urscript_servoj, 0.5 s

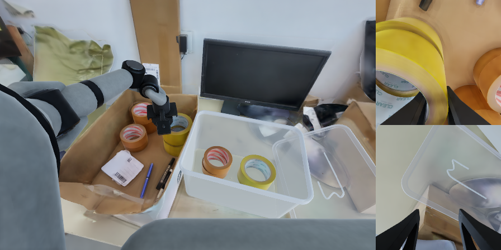R joints -91 109 -92 -115 -11 -30 -68, 266 -392 287, 0 0 -100, 89 46 0, 44. L joints -51 27 -48 -64 -51 -57 -66, 549 149 110, 1 0 -100, -17 98 0, 21. Torso joints 640. Base. Camera 64 58 620, 70 0 -72, 0 -100 0
servoj([-1.5820, 1.9063, -1.6044, -2.0073, -0.1972, -0.5275, -1.1934]) # right
rq_move(130) # right
servoj([-0.8905, 0.4703, -0.8325, -1.1111, -0.8951, -0.9940, -1.1499]) # left
rq_move(196) # left
set_torso([0.640])
set_base([0.000, 0.000, 0.0000])

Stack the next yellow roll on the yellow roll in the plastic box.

rq_move(126) # right
servoj([-1.0182, 0.5489, -0.8610, -1.1135, -0.6670, -1.0728, -1.2601]) # left
rq_move(255) # left
set_base([0.000, 0.000, -0.0001])
